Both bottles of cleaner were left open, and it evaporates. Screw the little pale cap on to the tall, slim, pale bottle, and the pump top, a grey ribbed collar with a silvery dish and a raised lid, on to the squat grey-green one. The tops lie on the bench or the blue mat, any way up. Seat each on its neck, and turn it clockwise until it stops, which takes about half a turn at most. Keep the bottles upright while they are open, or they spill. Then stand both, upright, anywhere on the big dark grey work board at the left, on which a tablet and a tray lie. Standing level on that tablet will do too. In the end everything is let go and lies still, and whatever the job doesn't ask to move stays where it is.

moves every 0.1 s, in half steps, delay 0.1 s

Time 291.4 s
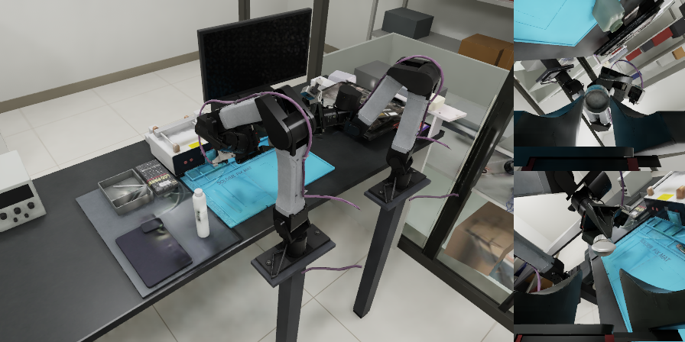C538 R527663508408491461463554575061 L512668503558552563472441575042

L504488501
L502496501
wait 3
R493500497
R483498494
R463496484
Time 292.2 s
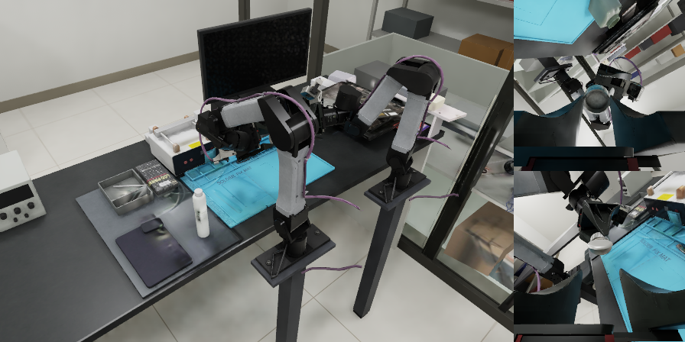C538 R526662508409491460462554575061 L512667503558551563472440575042

R444494477501502503500
R433494475503504503500
R429494480503508503500
R440494488503510503500
R453496493503510503500
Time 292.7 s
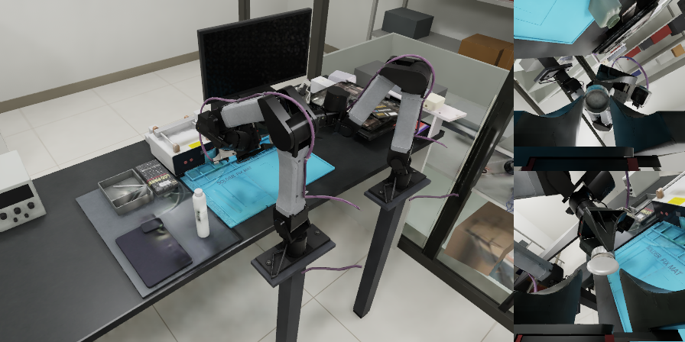C538 R515661502410490459460553575061 L512667503558551563472440575042

R472500500501510503500
R482502502502508501500
R489502502
R492500499
R492500499
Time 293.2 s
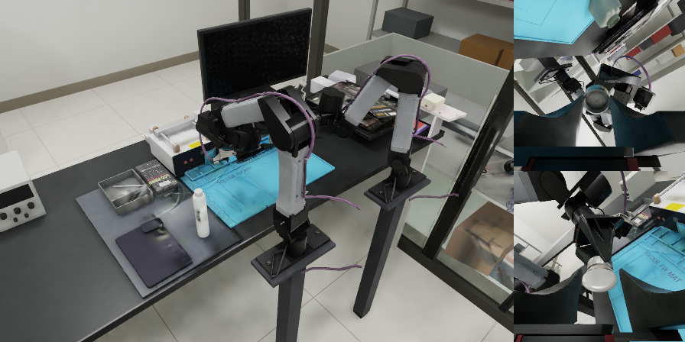C538 R513661503408490461462553576061 L512667503558551563472440575042

R493500497
R494500498
hold
hold
hold
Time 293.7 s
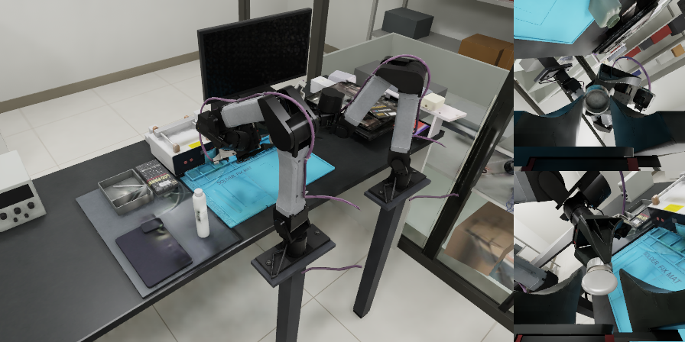C538 R512661502408490462463552577061 L512667503558551563472440575042

hold
hold
hold
R500500500500498500460
R500500500500498500460
R501500498498498499460
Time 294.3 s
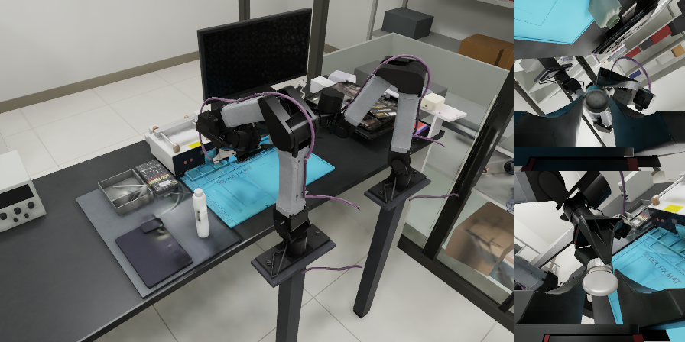C538 R512661502408490462462552577043 L512667503558551563472440575042

R502502501498500499460
R501502503498500499460
R502502501
L500498500500500500517
L500498500500500500517
L500498500500500500515
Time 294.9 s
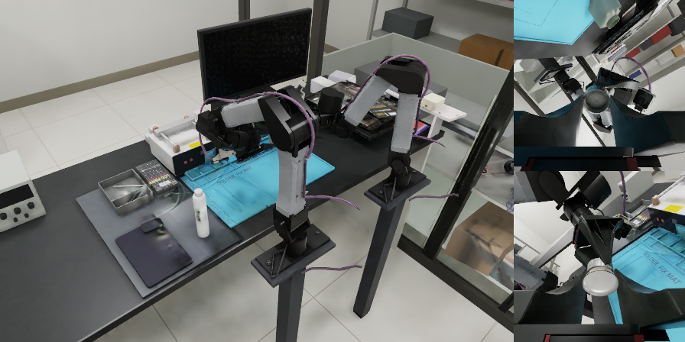C538 R512661502408490462463552577043 L512667503558551563472440575057

hold
hold
hold
hold
R508500501 L495496496
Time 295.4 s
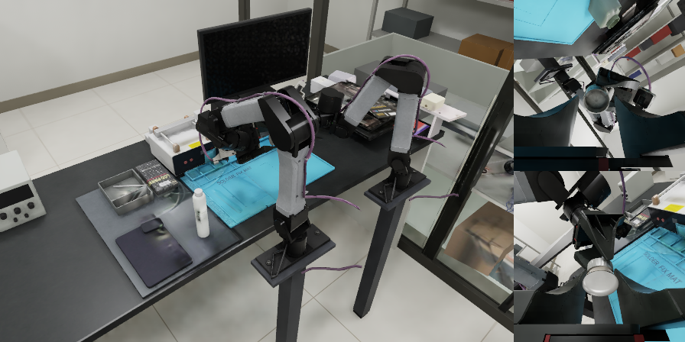C538 R512661502408490462462552576043 L512667503558551563472440575057

R513502505 L490492492
R528508517502504490490 L485490488507506511500
R540516530501512481490 L476488489512510524500
R545518551505524459490 L480504501523524551500
R539512566513532443490 L490522509530534573500
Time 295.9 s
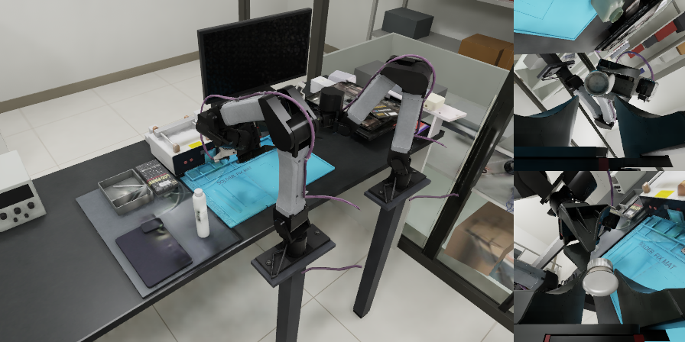C538 R518670506406514468485567573043 L513666501558554561484434573057

R524500586530534432490 L503538520540544594505
R505482607549532433490 L516546525543548603505
R500488615558518424490 L521558523544546606506
R503504618559506415490 L523574517540540605500
R503524617556490408490 L518580520543532603505
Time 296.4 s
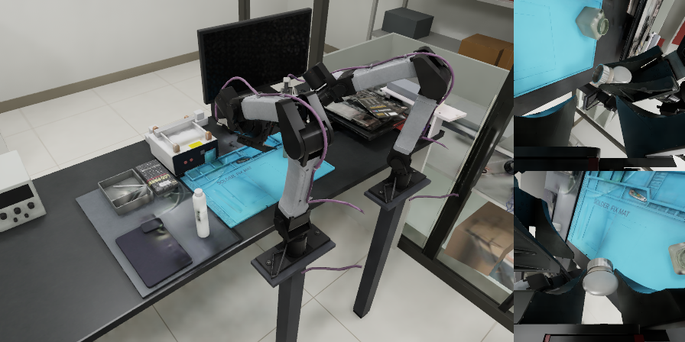C538 R523674522435574485536548580043 L518671510538560570554424536065

R509532614552478402490 L516582521545528602500
R508532603544466410490 L513582522552520601505
R507534596537460418490 L511584523557514598500
R510538581531464441490 L511586523560504591505
R508542569524470460490 L508592524562496585500
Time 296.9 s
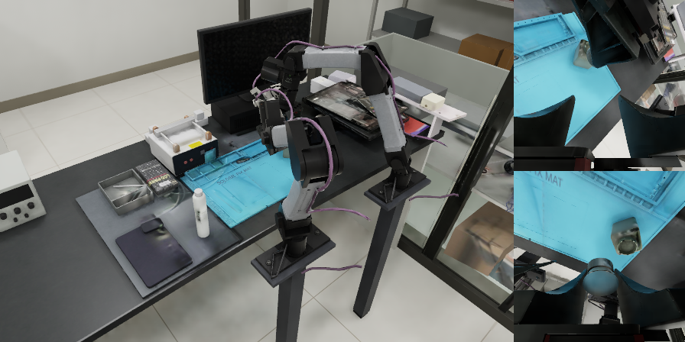C538 R526683537488599492540512591043 L527678519524536590591460492071

R513528545517478478490 L500602530549488569500
R512518532511484489490 L491626531528482555500
R510506519508490495490 L480624537506480536500
R509504510504492495490 L476612542493480523500
R508504507503494497490 L475570540494484515500
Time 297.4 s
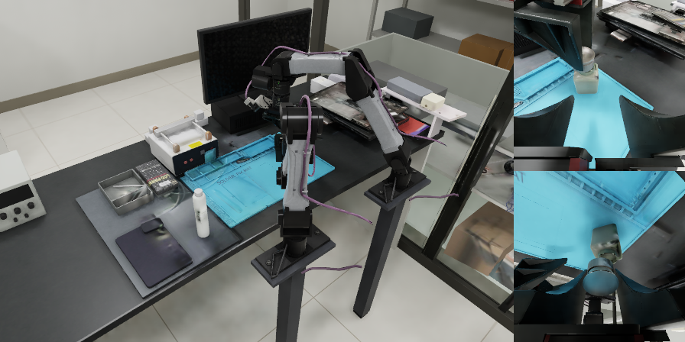C538 R527687542497600497533504594043 L531695529516514598599494485073

R507504505501494496490 L479534544500486511500
R507504503501494496490 L482516525502488507500
R509502503501494496490 L484510515502490505500
R508502501501496496490 L483508506500492504500
R508502501 L483510506500492504500
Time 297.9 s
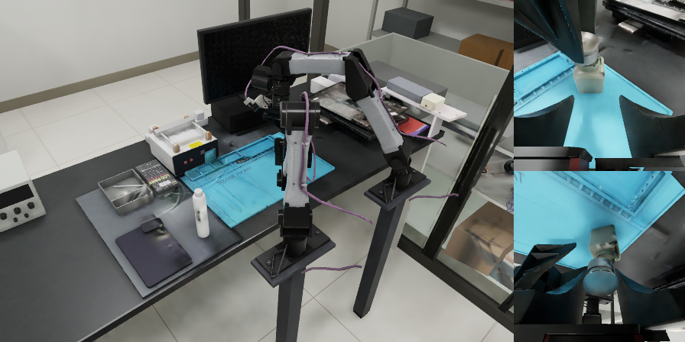C538 R527687542497600498532503595043 L530697532514513598599496486073

R507504498 L483510506500492504500
R505502498 L483510506499490504500
L485508505499492504500
L488502504499494502500
L493506502
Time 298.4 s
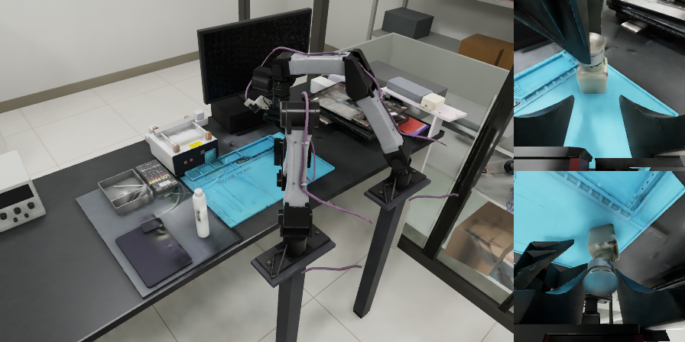C538 R528687542498600498531502595043 L529698533511513599599498489073

L498504499
hold
hold
hold
R505500510 L500504506
R511502521 L501506513
